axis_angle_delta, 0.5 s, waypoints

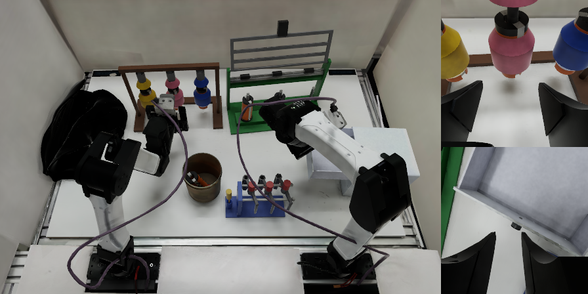R 310 -217 160, 36 -56 -74, -90 -41 -13, 32. L 487 194 105, 99 -7 -8, -7 -100 1, 73. Camera -178 14 954, 52 1 -85, 0 -100 -2

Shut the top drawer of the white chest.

right position: -0.7 -2.8 4.5; rotation: 0.12 -0.98 0.16 7.0; gripper: 3.2
left position: 0.0 0.0 0.0; rotation: -0.23 -0.97 -0.05 0.1; gripper: 7.3
